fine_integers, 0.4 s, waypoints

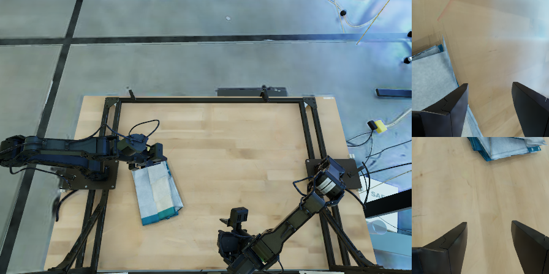R -213 -32 96, 48 55 -68, 86 -14 49, 38. L 28 203 106, 8 -70 -71, 2 -71 70, 37. Camera -298 38 1049, 41 -1 -91, -1 -100 1
-21308,-3188,9581,-19845,-20335,-12339,3817,2811,20289,10578,23634,587,811,3750

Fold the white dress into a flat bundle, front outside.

-21314,-3196,9577,-19844,-20344,-12334,3846,1581,19575,9297,27751,2965,-189,3782
